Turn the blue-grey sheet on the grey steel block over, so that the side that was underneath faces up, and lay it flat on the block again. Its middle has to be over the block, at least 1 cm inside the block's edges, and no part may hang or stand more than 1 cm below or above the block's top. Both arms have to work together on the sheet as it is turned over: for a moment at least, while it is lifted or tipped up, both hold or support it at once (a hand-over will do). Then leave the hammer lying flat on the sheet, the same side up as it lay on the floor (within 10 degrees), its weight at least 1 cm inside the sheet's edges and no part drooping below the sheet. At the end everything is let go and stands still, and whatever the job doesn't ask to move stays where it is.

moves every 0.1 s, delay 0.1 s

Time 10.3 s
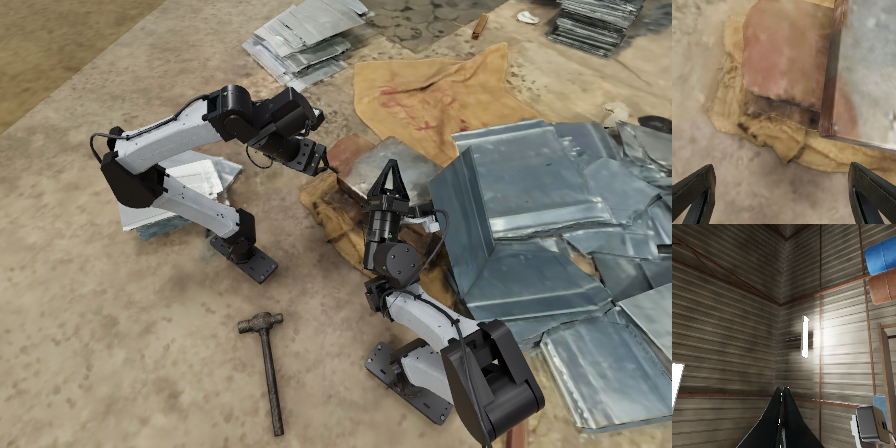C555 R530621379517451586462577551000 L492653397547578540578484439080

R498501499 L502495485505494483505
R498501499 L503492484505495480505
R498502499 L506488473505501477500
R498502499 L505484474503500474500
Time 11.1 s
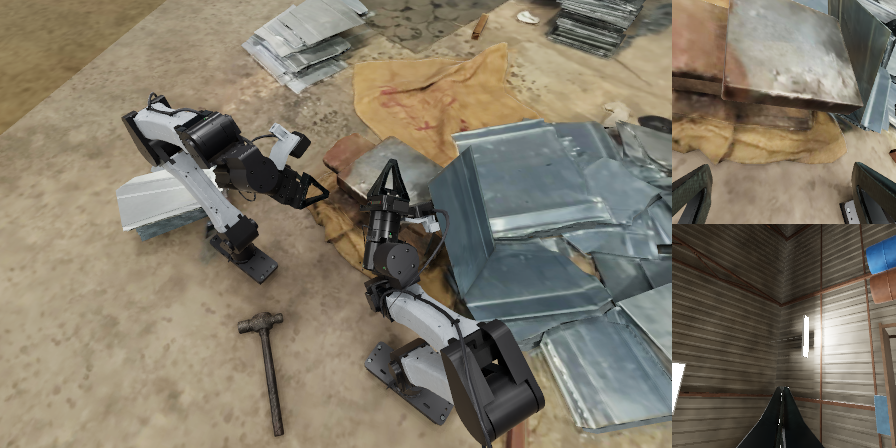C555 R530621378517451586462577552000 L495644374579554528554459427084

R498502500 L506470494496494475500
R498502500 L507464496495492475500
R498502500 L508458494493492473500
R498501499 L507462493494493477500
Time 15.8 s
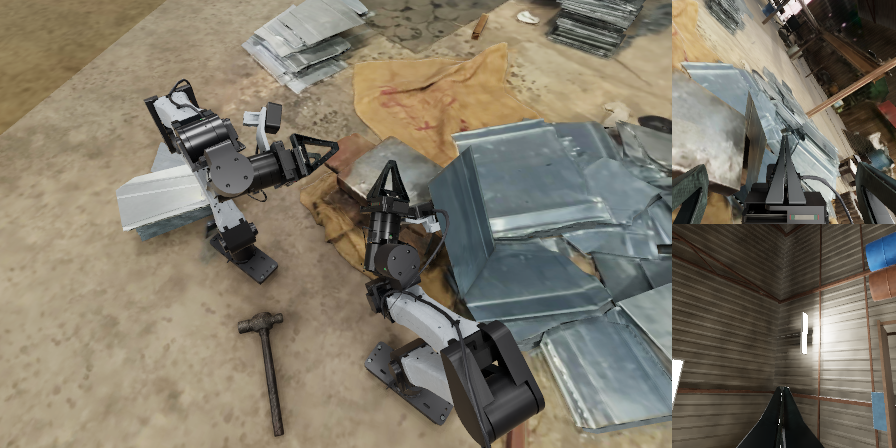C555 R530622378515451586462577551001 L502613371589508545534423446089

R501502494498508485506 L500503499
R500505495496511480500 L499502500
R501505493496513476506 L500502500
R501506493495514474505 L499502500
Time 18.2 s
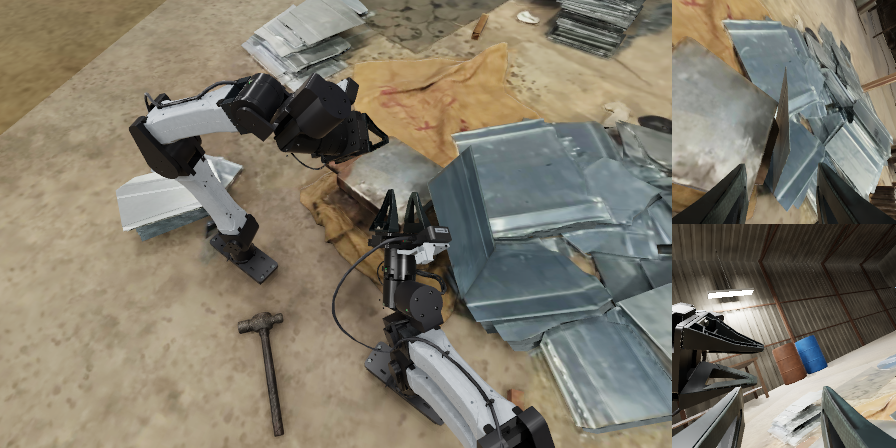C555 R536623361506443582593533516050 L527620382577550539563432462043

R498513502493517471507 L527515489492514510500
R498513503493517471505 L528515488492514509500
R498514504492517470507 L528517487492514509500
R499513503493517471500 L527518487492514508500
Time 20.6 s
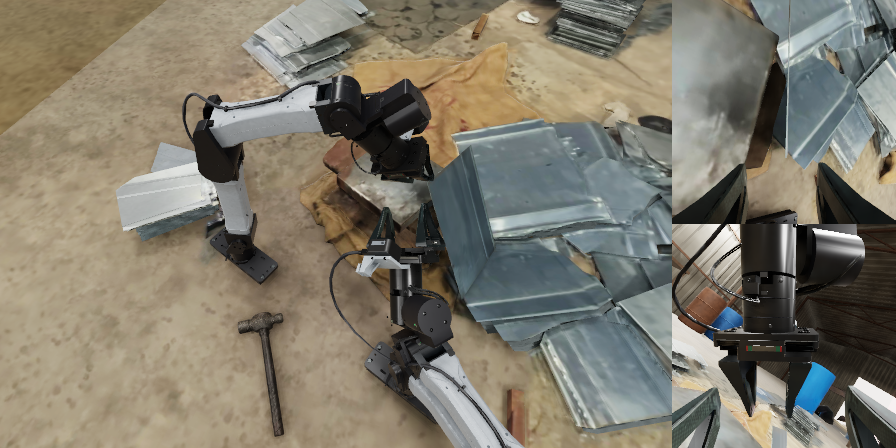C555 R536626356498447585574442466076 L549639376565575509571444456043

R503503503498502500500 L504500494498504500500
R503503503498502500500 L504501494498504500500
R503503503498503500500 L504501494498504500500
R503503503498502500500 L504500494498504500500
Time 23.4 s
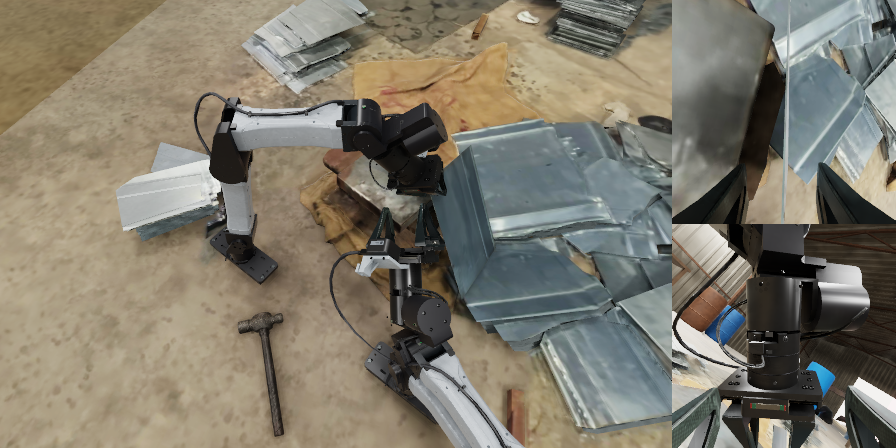C555 R535626356497448585574441466076 L558650376565575509570444456043

R501502502 L519515493498504497500
R501502502 L515514493498504498460
R501502502 L512511494498504499460
R501502502 L510509494498504499480
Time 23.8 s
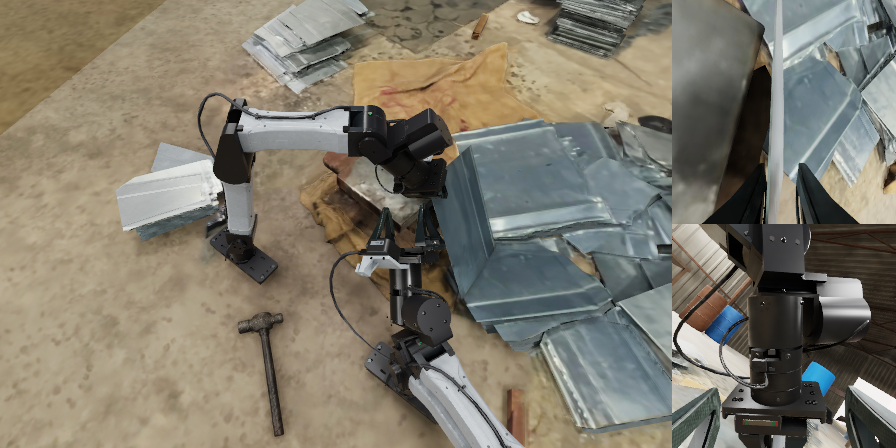C555 R535626356497448585574441466076 L561652376567574509569443456011

R501502502 L509509494498504499500
R501501501 L508509494498503500500
R501501501 L508509494498503500500
R501501501 L510502494498503498498
L512494493498503497498
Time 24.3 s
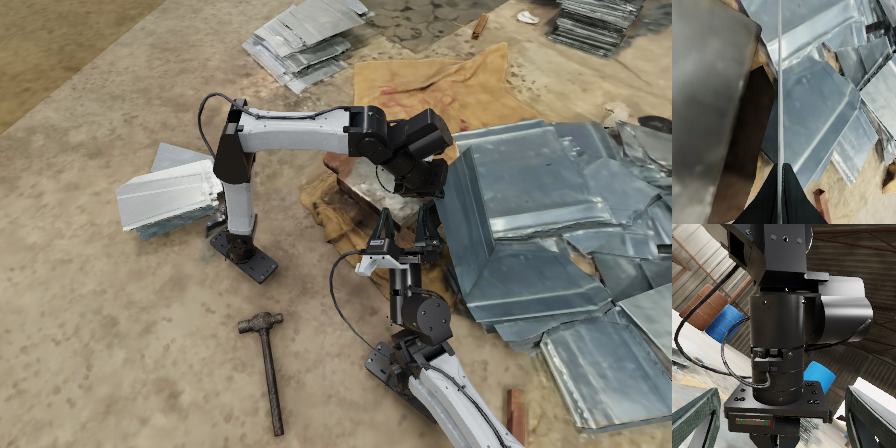C555 R535626356497448586573441467076 L562652376567574509569442456002

L512494494498503497498
L511494494498503497498
L510495494498503497498
L509495493498503497498
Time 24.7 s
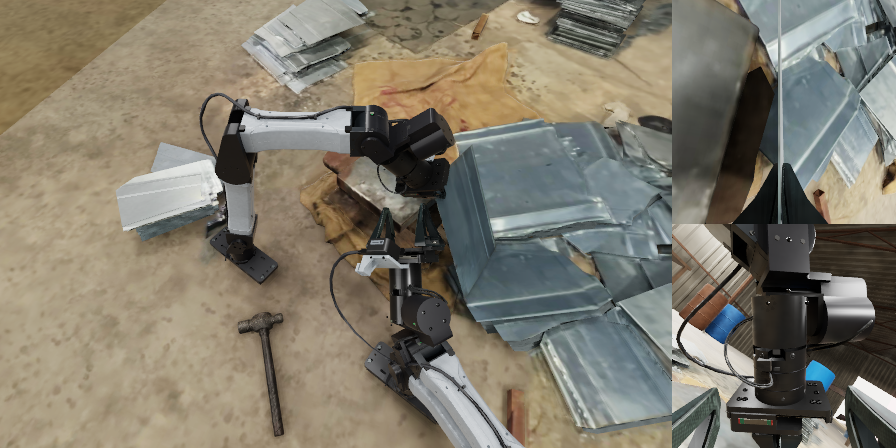C555 R536627356498449586573441467076 L562652376567574509569442456002

L509495494498503497498
L509495494498503497498
L509495494498503497498
L509495494498503497498
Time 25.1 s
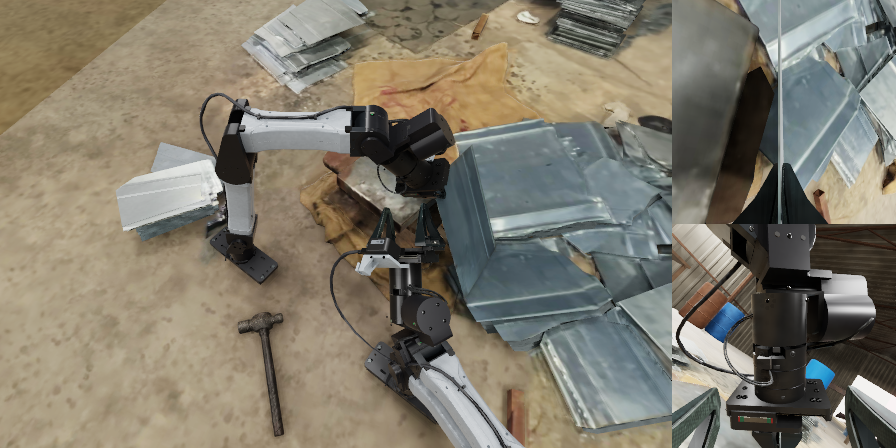C555 R536627356498449586573441466076 L562652376567574509569442456002

L509495493498503497498
L509495494498503497498
L507495494498503497498
L506495494498503497498
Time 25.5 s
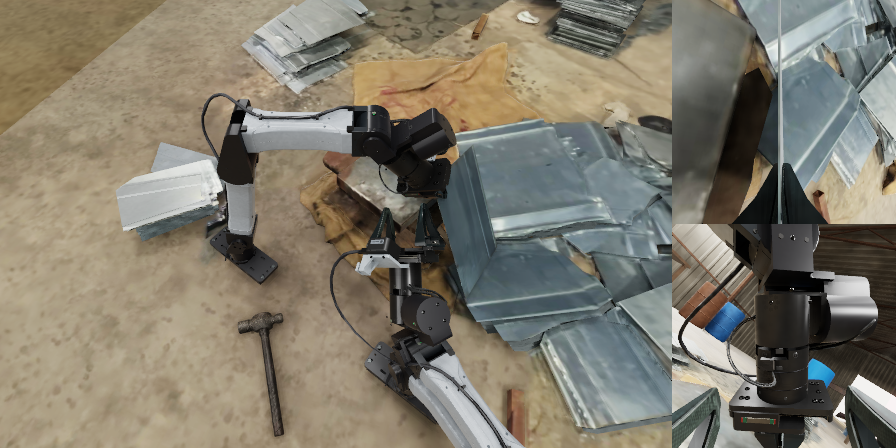C555 R536627356498449586573441466076 L563652376567574509569443456002

L506495494498503497498
L506495494498503497498
L506495494498503497498
L506495494498503497498
L506495494498503497498
L506495494498503497498
L506495495498503497498
L505495495498503497498
L505495495498502497498
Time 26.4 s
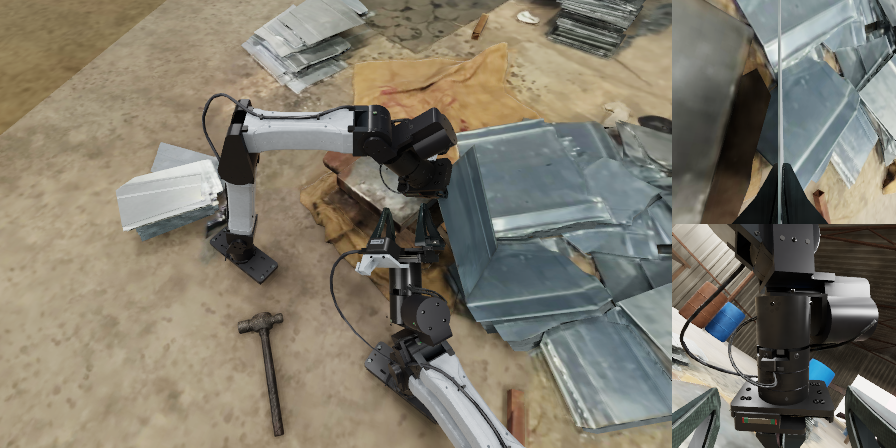C555 R536627356498449586573441466076 L563652376567574508569443455002

L504495494498502497498
L504496494498502497498
L504496494498502497498
L504496494498502497498
L507483494498502494498
L511470494498502491498
L512456494498501490498
L511444497499500489498
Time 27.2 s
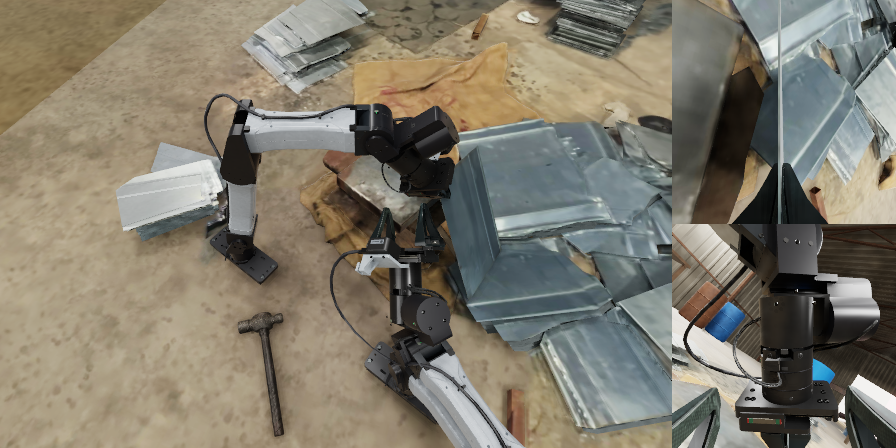C555 R536627356498449586573441466076 L565650374568573505567441455002

L506450501501498490498
R502499502499501499505 L496449505502495489498
R504498504499502498505 L488451506503493489498
R503499504 L487460506503493491498
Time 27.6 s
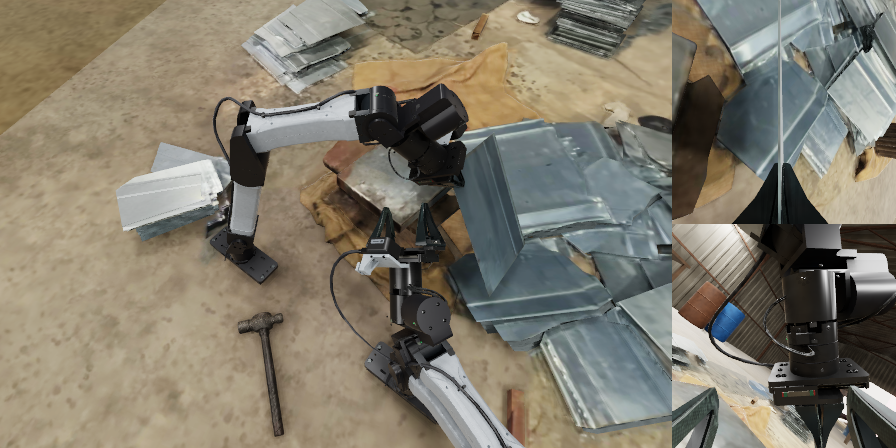C555 R536626356499449586573441466080 L568639373573569502562436455002

R503500505498501498500 L482452509503491488498
R502500505497500497500 L477442513503490485498
R502499504497500497500 L475439514503489484498
R502500505497500496500 L467427517503488481498
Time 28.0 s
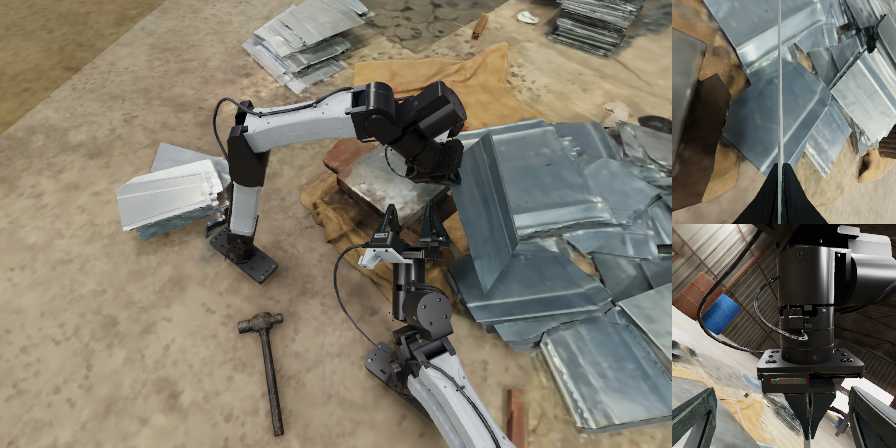C555 R539625358503451587570439463081 L565637373571570505564438456002

R499502504497498497500 L472431515502489481498
R502502505497499496500 L468429516502488480498
R500501505497498496500 L471436515502489482498
R503501505496499496505 L466437517502488483498
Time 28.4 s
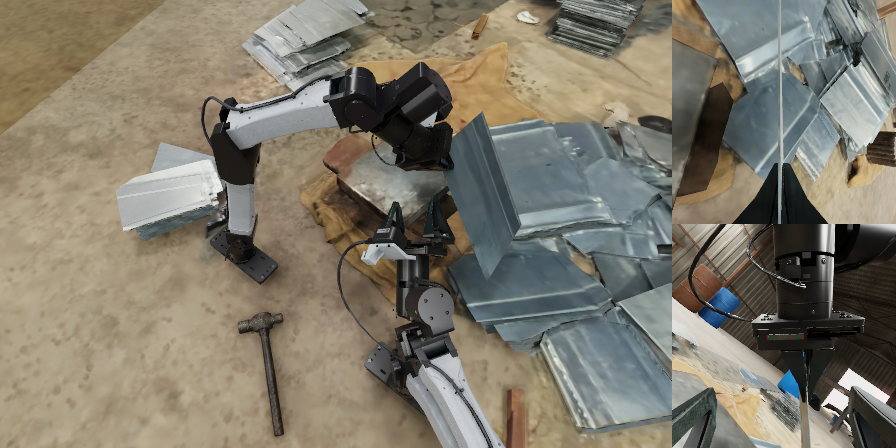C555 R541625359503453588567436464081 L559627376576565509561433458002

R503501505495499495505 L460435519501487482498
R503502504496499495500 L462438518501488482498
R502503504495499495500 L457437520501487482498
R501504503495498495500 L454437522502487482498
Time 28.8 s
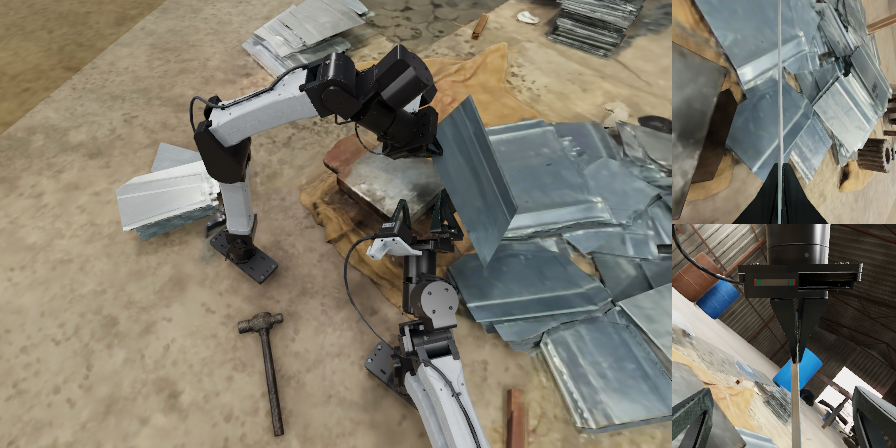C555 R544625360504456590564432464085 L553620377578561512560431460002

R501502502496498496500 L459444521502487483498
R501502501496498496500 L455448523502486484498
R499501500496497497500 L452450524501486485498
R499500500497497497500 L455454523501486486498
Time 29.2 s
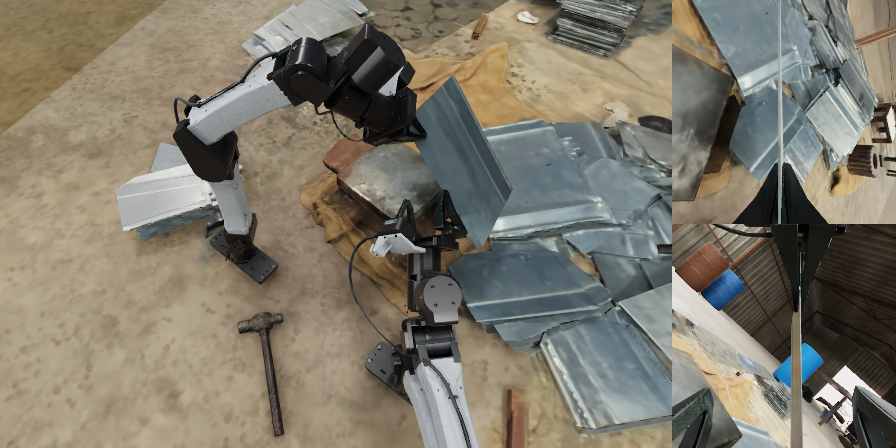C555 R545626362503461592560427467085 L544613380580557516558428462002

R499500499498497498500 L456458522501487486498
R498500499498497498500 L459461522501487487498
R498500499498497499500 L462463521502487487498
R498498498499497499500 L466467521502487488498
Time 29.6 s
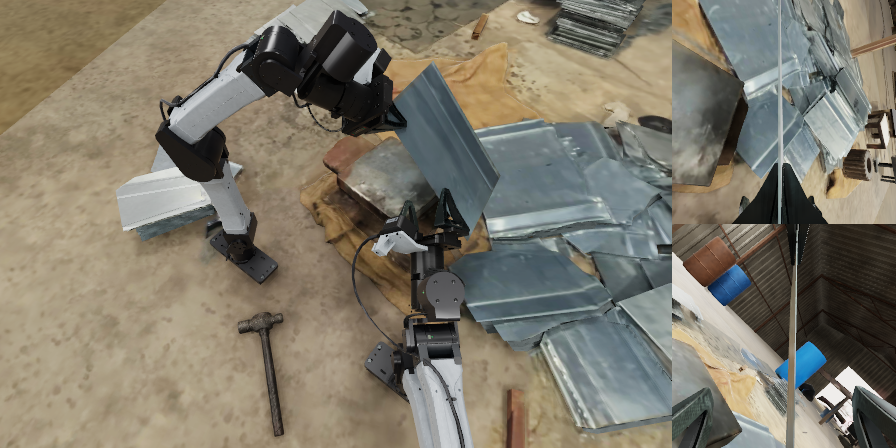C555 R546626362502465593559425470085 L535608382581555518558427464002

R498498498 L471469521502488488498
R498498499500498500505 L474470519501489488498
R498498498500498500505 L476470518501489487498
R499497498 L476470519501489487498
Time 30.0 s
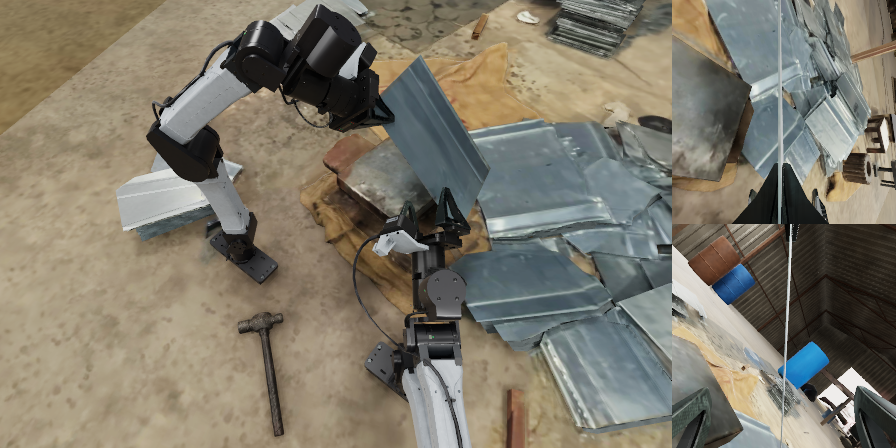C555 R546626362501466594558424472088 L530606383581555520558427465002

R499498499 L477470519501489487498
R500498499500498500500 L477472519502489488498
R499498499 L479474518502489489498
R499498499 L482475518502489489498
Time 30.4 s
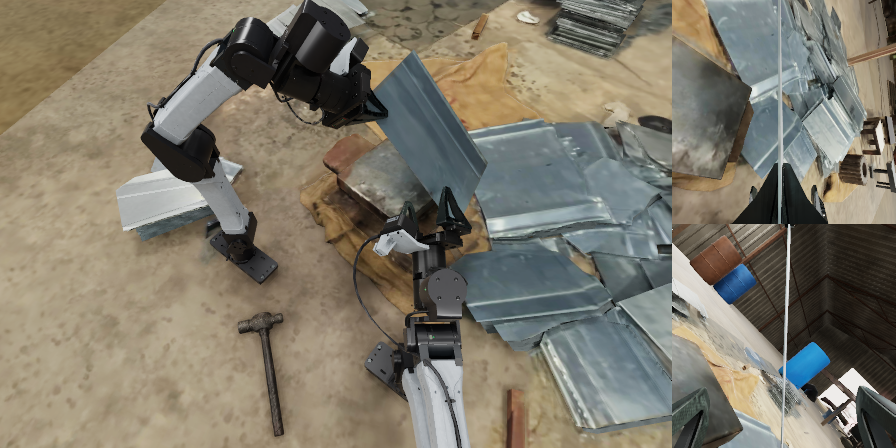C555 R546626362501467594558423473090 L527604384582554521557426466002

R497499499 L484475517501489489498
R498499499 L485475516501490488498
R498498499 L485474516501490488498
R498498499 L486474516502490488498
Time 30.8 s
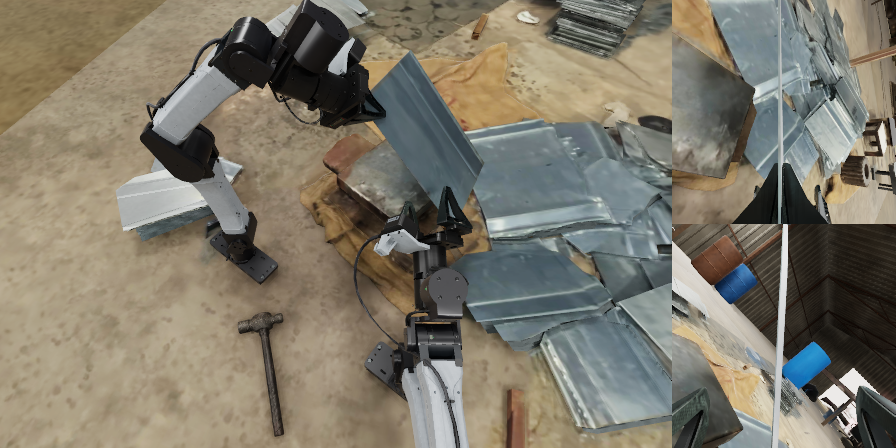C555 R546626362500467595558423473090 L526605384581554522558426466002

R499498499 L486474516502490488498
R499498499 L486474516502490488498
R499498499 L486474516501490488498
R499498499 L486474515501490488498
R499498499 L488476514502491489498
R499498499 L491479513502492490498
R499498499 L494481512502493491498
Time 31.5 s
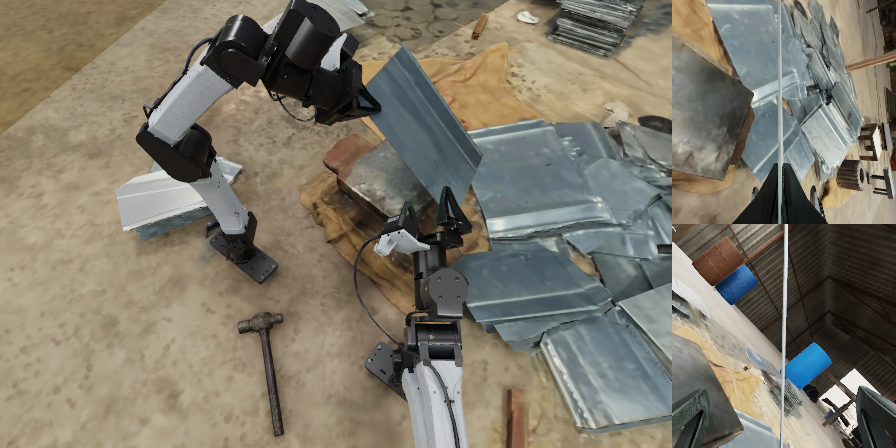C555 R546626362500467595558423474090 L524603385582552524557425468002

R499498499 L495482511501493491498
R499498499 L495482511501493491498
R499498499 L495482511501493491498
R499498499 L495482511501493491498
R499498499 L495482511501493491498
R499498499 L495483511502494492498
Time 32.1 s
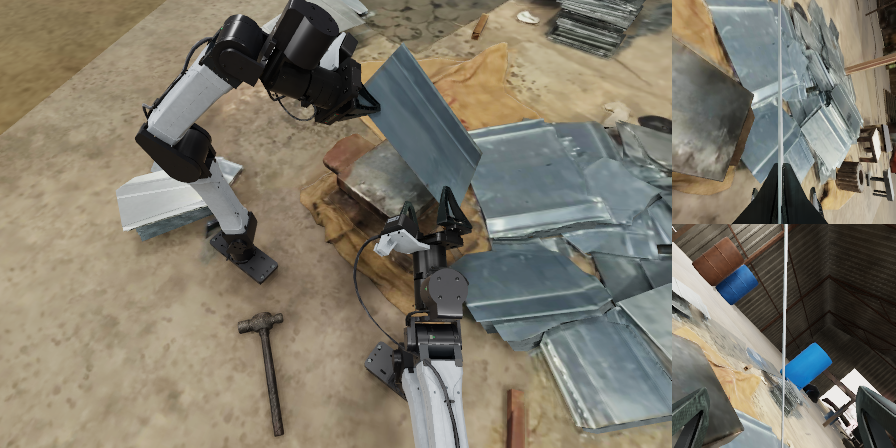C555 R546626362500467595558423474090 L523602386582551525556424469002

R500498499 L498486509501495493498
R500498499 L501492506501497496498
R500498499 L504497502
R500498499 L504499501
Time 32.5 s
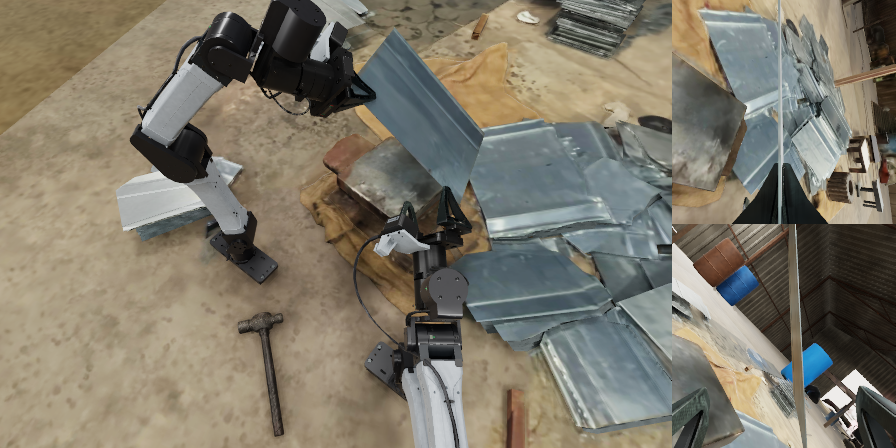C555 R546626362499467595559423474090 L522598388584546529553421470002

R500498499 L504500501
R500498499 L504500501
R500498499 L504500500
R502492506502500499495 L504500501
R504486513504501498495 L504500501
R508481525504501497490 L504500500
R509477530505500496493 L504500500
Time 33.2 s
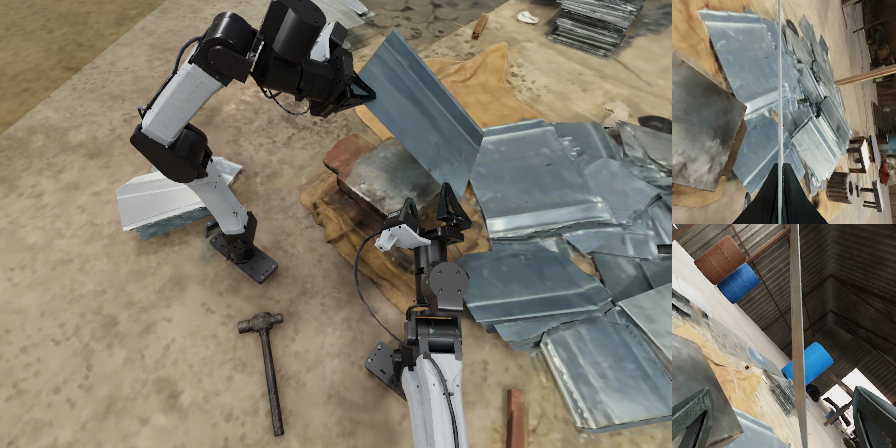C555 R547626367500470595558422476082 L522598388584546529553421470002

R507476520506500497500 L504500501
R504473515508499496493 L504500500
R502473513508498496493 L504500500
R503474512508499496500 L504500500
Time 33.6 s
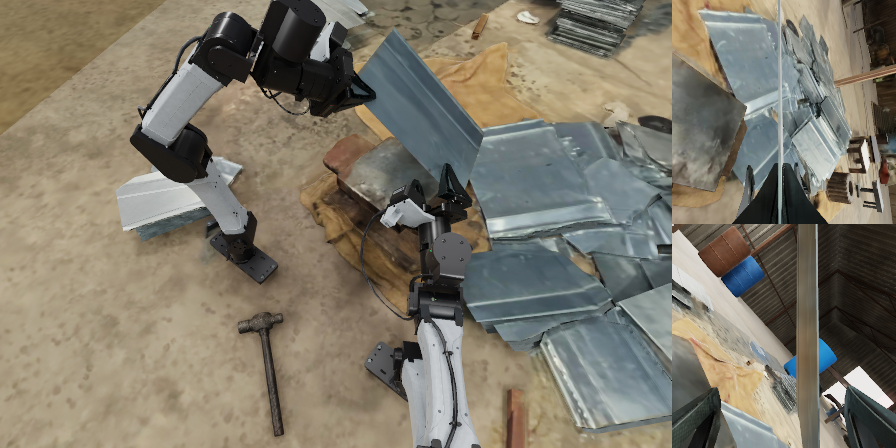C555 R550624376500471596556421476074 L522598388584546529553421470002

R503480513506500496493 L504500500
R502485510505500496493 L504500500
R502485505505500496500 L504500500
R502485500505501496460 L504500500
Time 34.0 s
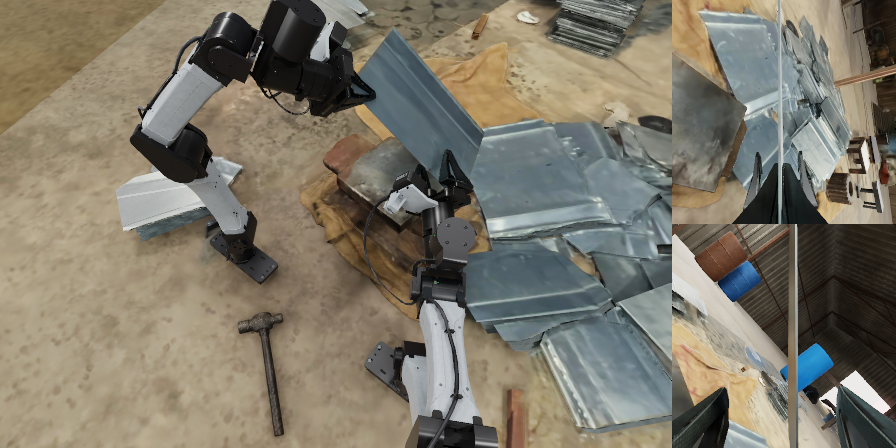C555 R551621381499470595556421476066 L522598388584545529553421470002

R501489498505501496460 L504501500
R500490496505501497460 L503501500
R500491497504501497473 L503502499
R500493497503501497484 L503502499
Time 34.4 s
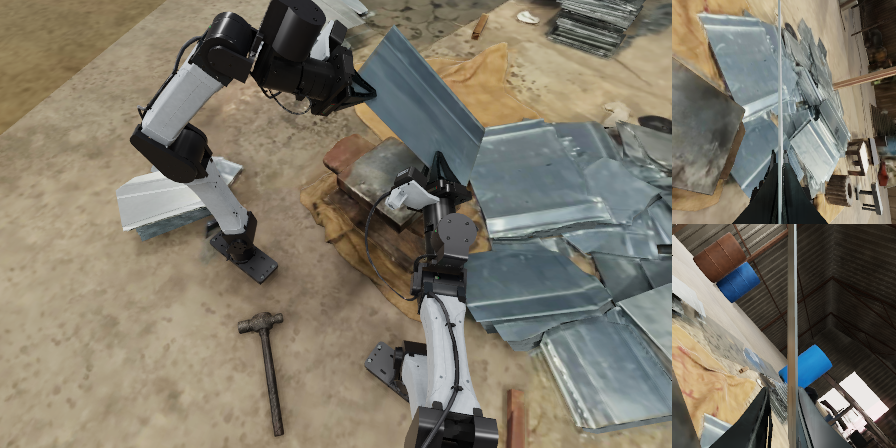C555 R551619382499469595555421475010 L522598389584545530553421470002

R499496498502500497500 L504501498
R499496498502500497500 L504501498
R499496498502500497500 L504501498
R499492497504500497499 L504502498
R499490495505500497499 L503503498
R499487494506500497499 L503504498499501502498
R498484493507500496499 L502505498
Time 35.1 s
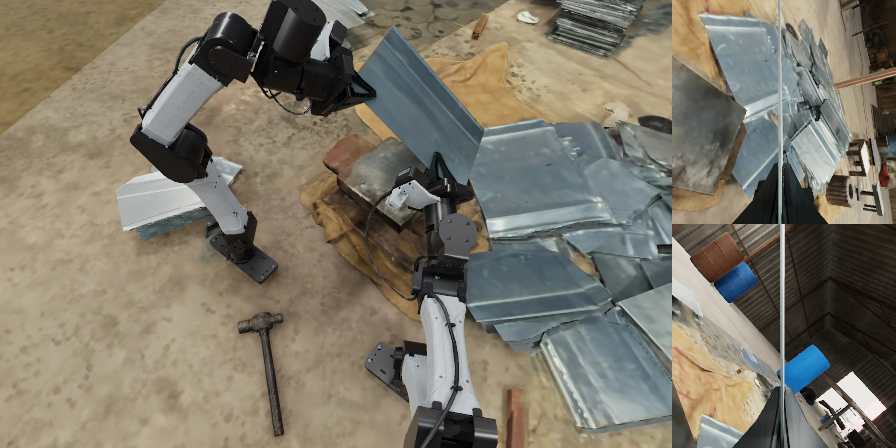C555 R552619382499468595555421474002 L522598389584545531553421470002

R498481492508500496499 L501506498499501503498
R497479491509500496499 L500507498499501503498
R497479492509500496499 L500507498499501503498
R497479492509500496499 L501507497499501503498
R497479492509500496499 L500507498499501503498
R497479491509500496499 L500507498499501503498
R497479492509500496499 L501507498499501503498
R498480492509500496499 L501507498499501503498
R497480492509500496499 L501507498499501503498
R497480492509500496499 L500507498499501503498
R497480492509500496499 L500507498499501503498
R497480492509500496499 L500507498499501503498
R497480492509500496499 L500507498499501503498
R497480492508500497499 L500507498499501503498
R498480492508500497499 L500507498499501503498
R498480492508500497499 L500507498499501503498
R498480492508500497499 L500506498499501503498
R497480492508500497499 L500506498499501503498
R497481492508500497499 L500506498499501503498
R497481492508500497499 L500506498499501503498
R498481492508500497499 L500506498499501503498
R498481492508500497499 L500506498499501503498
R498481492508500497499 L500506498500501503498
R497481492508500497499 L500506498500501503498
R498481492508500497499 L500506498500501503498
R497481492508500497499 L500506498500501503498
R497481492508500497499 L500506498500501503498
R497481492508500497499 L500506498500501503540
R498481492508500497499 L500506498500501503540
R499481492508500498499 L500505499500501503540
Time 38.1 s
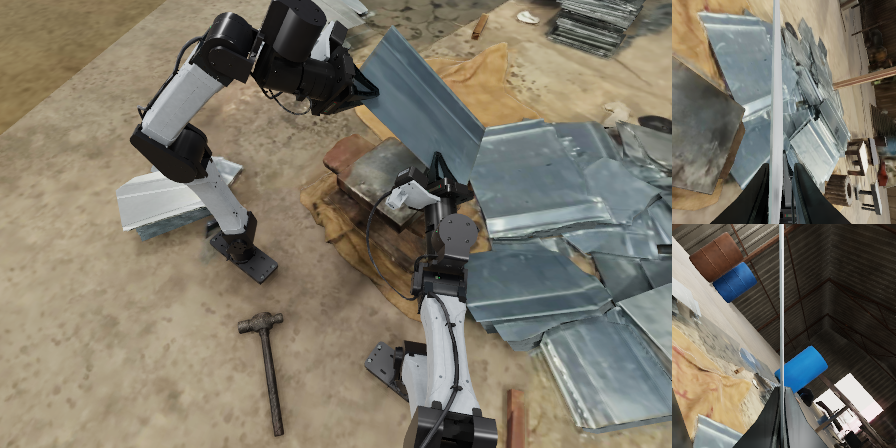C555 R551618381498467594553420473002 L522598389584545530553420471028

R500484493507500500499 L499505500501500503524
R502487494505501502499 L498504501501500502517
R503490495504501503499 L496503501501500502505
R503491496503502503499 L496503502
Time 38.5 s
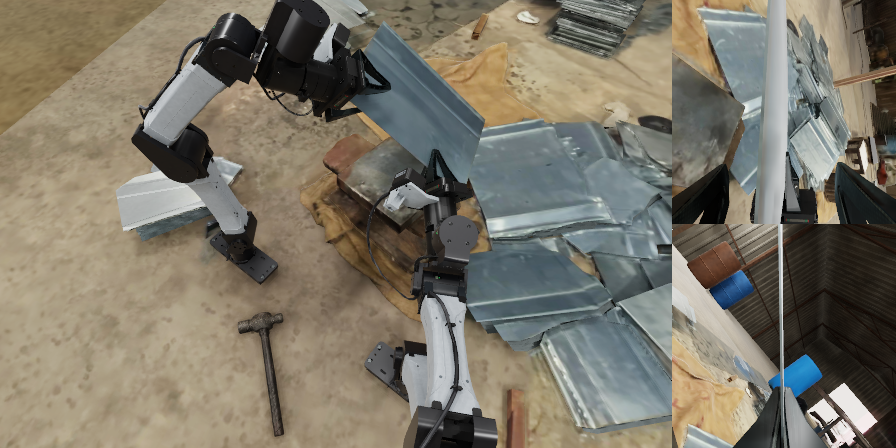C555 R550616381495464593551419471002 L523598388584546529553420471064

R503491496503501503499 L496503501
R504491496503502503499 L496503501
R505491496503502504499 L488502489502500502519
R504491496503501504499 L481501476502500502519
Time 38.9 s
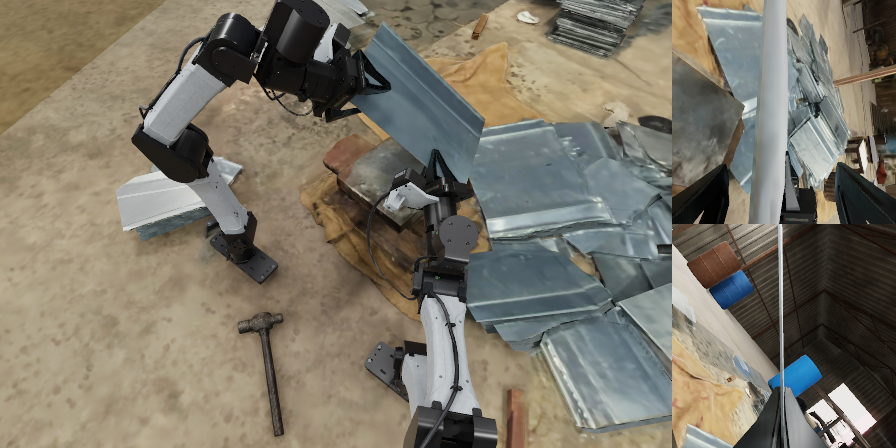C555 R550616381495464593550419471002 L523598387584546528553420471073

R504491496503501504499 L479501478502499502510
R504491496503501504499 L473498482503496502500
R504491496503501504499 L469498485504493502500
R504491496503502504499 L469499484504493502500
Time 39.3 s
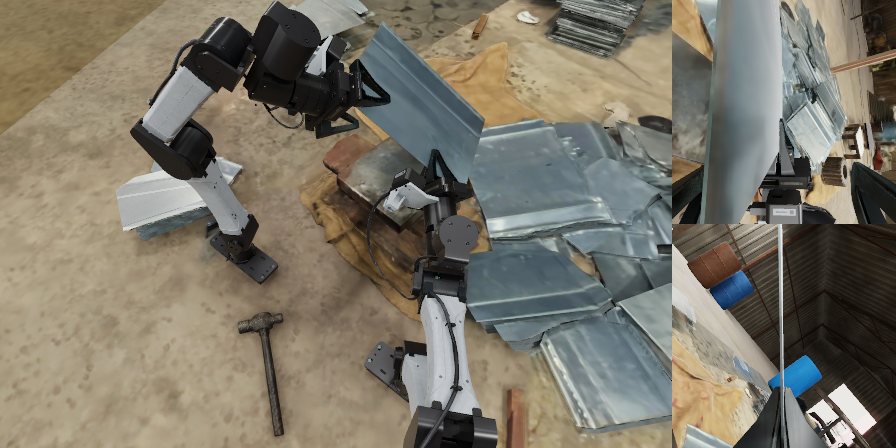C555 R550616381495464593550418471002 L518597374587545522550419469083

R503490495504501509499 L475504491509498503500
R502489495504500514499 L479508498514503504500
R503487494505499522499 L481509497518510503500
R503485493506498528499 L479509494520516503500
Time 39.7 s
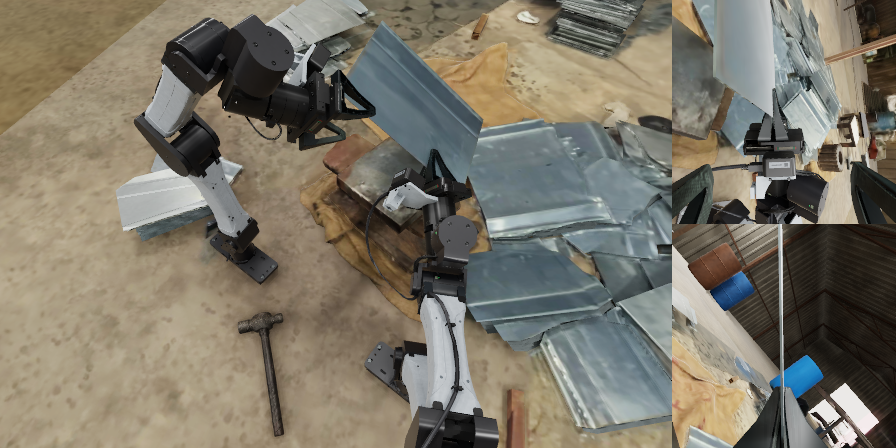C555 R549616381495464593553420472002 L514597367587545519549420465083

R505484492507497533499 L481508491520519501496
R506483491507498535499 L484508486519521500500
R507482490508498536499 L487513480519523501500
R506481490508498537499 L488515476519525501500
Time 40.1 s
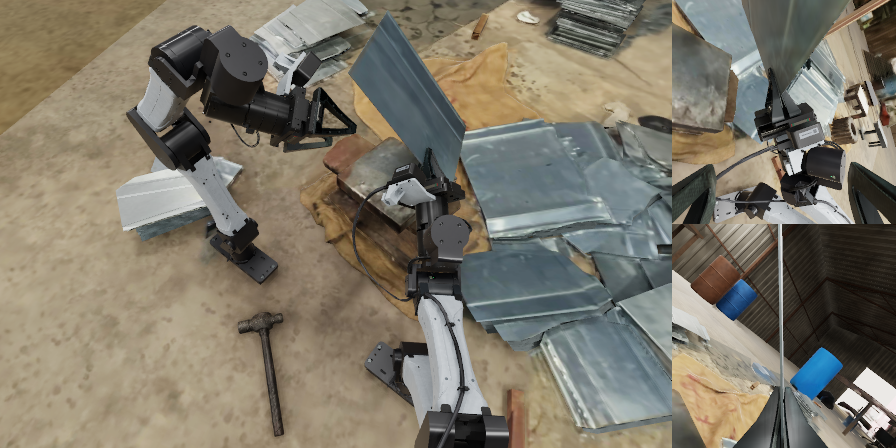C555 R547616381499463593573437475002 L507600362590544506540428443079

R506481490509498537499 L488518474518525501500
R507480489509498537499 L487520474518526500500
R507480489509498537499 L486522474517526500500
R507481489509498537499 L486523474517526499500
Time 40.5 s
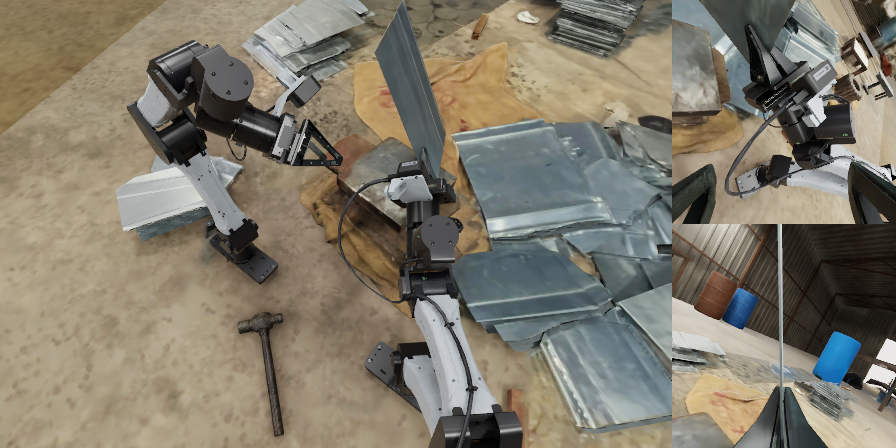C555 R545615380505461592587457477002 L503606354588546492527436428079

R505483490509498537499 L485524473517526499494
R504485491508497537499 L485527472517526499494
R503488492507497537499 L485529472516526498500
R503491494506497537499 L484531473516526498500
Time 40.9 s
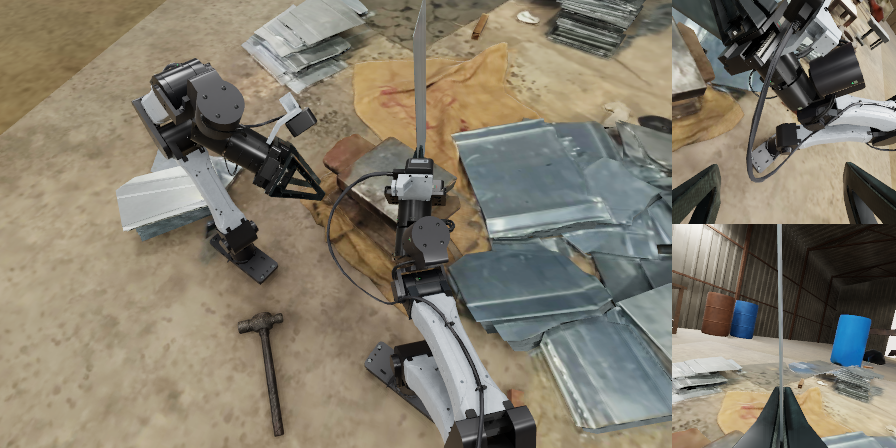C555 R543612379514460591597488480002 L498615344583550474505448415074

R501495496505497537499 L483531473515526498500
R500499497504497536499 L483531473515526498500
R498502498503497535499 L483533473515526498500
R497504498503497535499 L482535473515526497500
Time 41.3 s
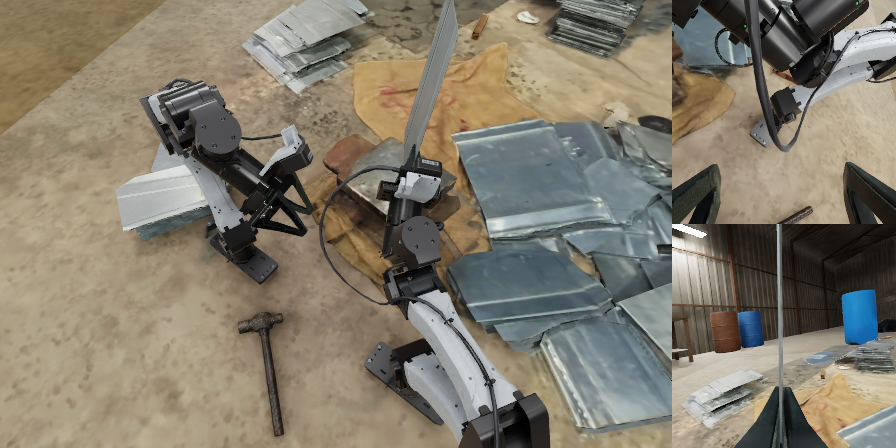C555 R541612378521462590598514484002 L493625337575555463486458410074

R500502498502498527499 L486525481511519497500
R499504499501498526499 L486525483510519497495
R497506499501498527499 L486526482510520496495
R495507500500497522499 L487524486509517497500
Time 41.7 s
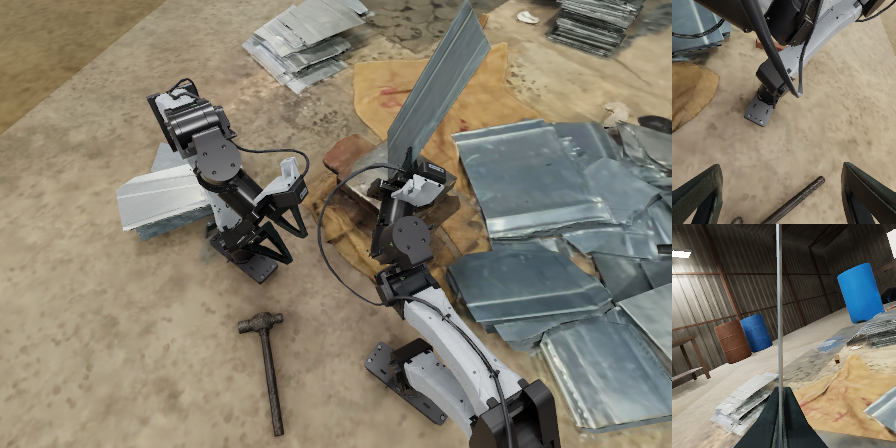C555 R540613377528465590591538486002 L488634330566560454469467411071

R492511501499496522499 L485527484510519497500
R491514501499496524499 L485529483510520497500
R491513501498497521499 L486527486509518497500
R489515502498496521499 L485530485510519497500
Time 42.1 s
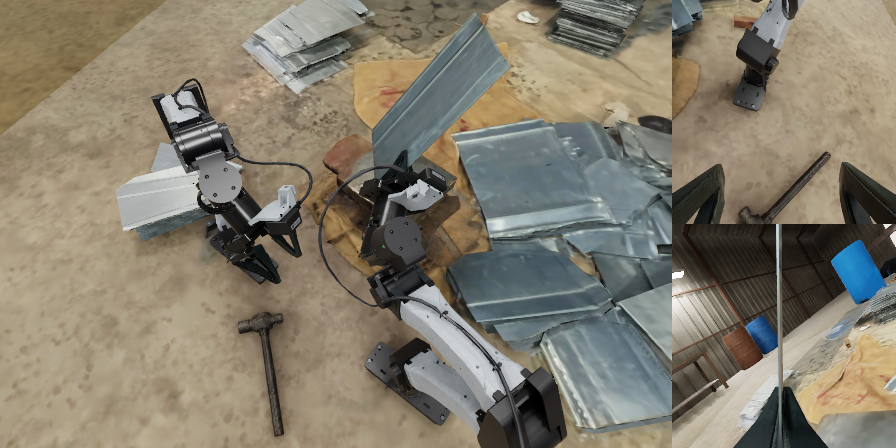C555 R537615376531470590582557491002 L484643325557564449454474415069

R489517501498497522499 L484531484510521496500
R490516501497497519499 L486528487509518496500
R487519501497497520499 L485531487509519497500
R487521501497496521499 L484532486509520497500
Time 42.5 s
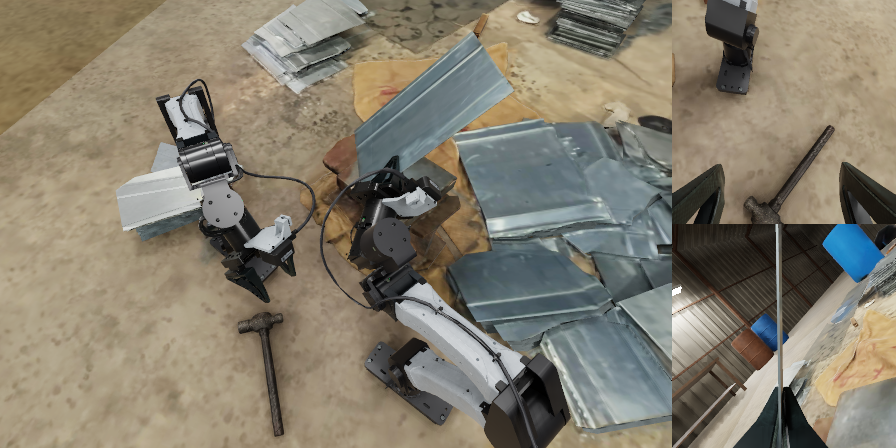C555 R533618375534475591569572494002 L479653321548569447441481422069

R487521502496497518499 L485530488508519497500
R486525502496496518499 L484533488509520497495
R486528502496496519499 L484536487509521497495
R486528502495497516499 L486533489509519497500
